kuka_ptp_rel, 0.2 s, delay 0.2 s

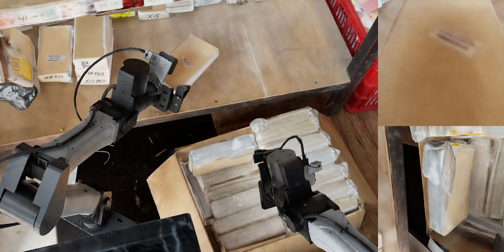R joints 53 93 55 -9 5 97, 273 9 319, 48 48 -74, -53 -51 -68, 87. L joints 2 68 32 5 8 1, 362 307 366, 85 -12 -52, -10 -99 6, 93. Camera -119 -2 1261, 39 21 -90, 47 -88 0

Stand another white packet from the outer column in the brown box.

R: PTP_REL {A1 -1.37, A2 2.78, A3 -1.97, A4 10.11, A5 -0.38, A6 -0.25}
R: GRIP(98.0)
L: PTP_REL {A1 -9.64, A2 -0.17, A3 -0.77, A4 -1.28, A5 -1.67, A6 -4.69}
L: GRIP(70.5)
